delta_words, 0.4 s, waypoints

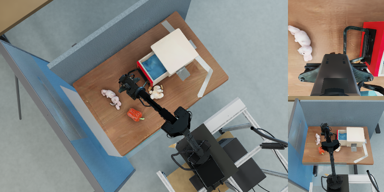R -71 1342 242, 2 100 6, 84 -4 54, 7. Camera 1416, -1 99 15, 100 1 0

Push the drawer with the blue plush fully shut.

R left 6 down 11 away 5 tipnear 3 ccw 1 tipleft 1 close 7
